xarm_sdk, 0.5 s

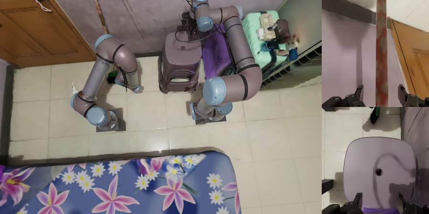R 487 -237 784, 0 1 -100, 100 0 0, 60. L 601 366 425, 75 52 -41, -51 85 16, 61. Camera -199 17 1824, 20 -2 -98, -8 -100 0
right.set_servo_cartesian([487.1, -236.6, 783.6, -180.0, -0.3, 90.0])
right.set_gripper_position(586)
left.set_servo_cartesian([600.6, 365.6, 425.3, 158.2, 64.0, -169.0])
left.set_gripper_position(596)

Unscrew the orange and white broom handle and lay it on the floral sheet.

right.set_servo_cartesian([487.2, -236.7, 783.8, -180.0, -0.3, 90.0])
right.set_gripper_position(584)
left.set_servo_cartesian([600.6, 366.1, 424.7, 158.2, 63.9, -169.0])
left.set_gripper_position(215)
